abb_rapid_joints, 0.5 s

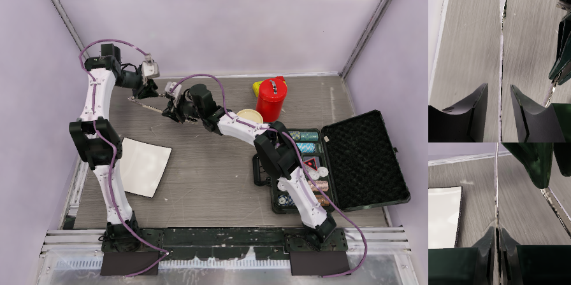R joints 43 138 109 15 -29 -11, 436 209 159, 28 94 -20, 96 -28 7, 5. L joints 5 127 127 -70 51 81, 500 241 210, 29 -76 -59, -96 -19 -23, 25. Camera -167 5 971, 50 2 -87, 0 -100 -3
T_ROB_R: MoveAbsJ [42.8,137.6,108.7,15.1,-29.0,-11.4], vmax, fine, tool0;
T_ROB_R: g_MoveTo 5.4;
T_ROB_L: MoveAbsJ [5.3,127.3,127.3,-69.8,51.2,80.9], vmax, fine, tool0;
T_ROB_L: g_MoveTo 25.5;

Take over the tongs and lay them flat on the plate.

T_ROB_R: MoveAbsJ [43.7,137.9,109.3,13.6,-29.5,-12.3], vmax, fine, tool0;
T_ROB_R: g_MoveTo 0.0;
T_ROB_L: MoveAbsJ [15.9,122.9,132.0,-78.2,47.9,71.2], vmax, fine, tool0;
T_ROB_L: g_MoveTo 25.8;
